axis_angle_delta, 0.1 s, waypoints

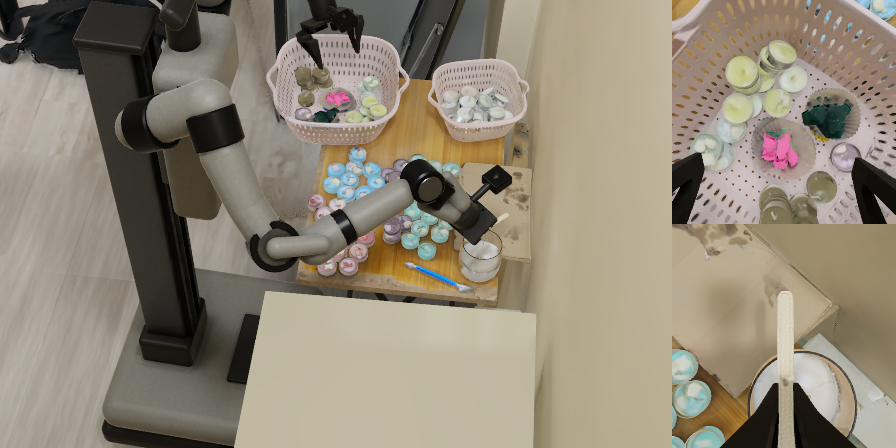R 601 -53 117, 40 40 -82, 74 -68 3, 8. L 248 325 159, 35 -37 -86, -74 -67 -2, 89. Base. Camera 561 -1401 1782, -11 61 -78, 98 18 0

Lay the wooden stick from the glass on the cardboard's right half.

right position: 0.3 2.3 0.1; rotation: 0.00 -0.03 -1.00 11.1; gripper: 0.3
left position: 0.1 0.1 0.1; rotation: 0.56 -0.78 0.27 0.3; gripper: 9.0
base: 0.0 0.0 0.1
